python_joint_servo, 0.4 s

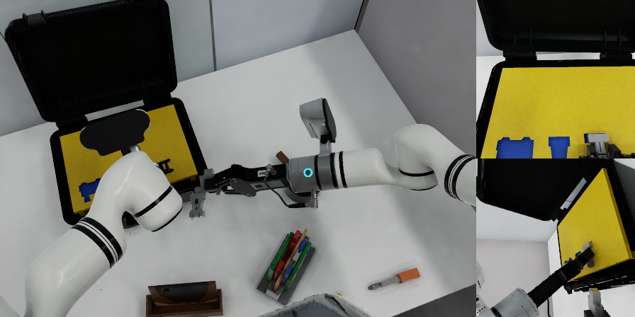R joints 27 94 -133 -44 -21 -51 140, 397 -55 181, 36 87 -35, -8 -35 -93, 8. L joints -65 -119 131 49 -17 -59 -73, 498 43 120, 55 1 -84, 2 -100 1, 19. Camera 90 12 841, 45 -17 -88, -35 -94 0
right.servo_j([0.465, 1.636, -2.316, -0.759, -0.366, -0.887, 2.439])
right.gripper.move(0.008)
left.servo_j([-1.143, -2.069, 2.291, 0.856, -0.305, -1.031, -1.267])
left.gripper.move(0.019)

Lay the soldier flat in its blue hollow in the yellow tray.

right.gripper.move(0.000)
left.servo_j([-1.146, -2.073, 2.300, 0.829, -0.306, -1.009, -1.271])
left.gripper.move(0.006)
